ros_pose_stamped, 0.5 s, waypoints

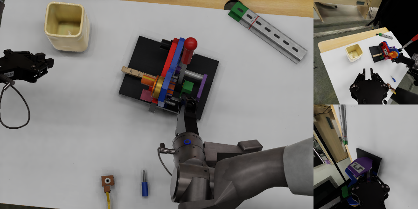R 370 -42 66, 71 11 -69, -70 17 -69, 12. L 403 242 172, 45 -55 -70, -46 -82 34, 18. Camera 149 -7 1087, 20 2 -98, 10 -99 0
right_pose: {position: {x: 0.3699, y: -0.0420, z: 0.0665}, orientation: {x: -0.608, y: 0.690, z: -0.210, w: 0.331}}
right_gripper: {position: 0.0118}
left_pose: {position: {x: 0.4031, y: 0.2416, z: 0.1717}, orientation: {x: 0.906, y: -0.174, z: 0.296, w: 0.247}}
left_gripper: {position: 0.0181}

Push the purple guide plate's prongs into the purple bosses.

right_pose: {position: {x: 0.3714, y: -0.0368, z: 0.0664}, orientation: {x: -0.609, y: 0.690, z: -0.210, w: 0.331}}
right_gripper: {position: 0.0000}
left_pose: {position: {x: 0.4030, y: 0.2414, z: 0.1714}, orientation: {x: 0.906, y: -0.174, z: 0.296, w: 0.248}}
left_gripper: {position: 0.0194}
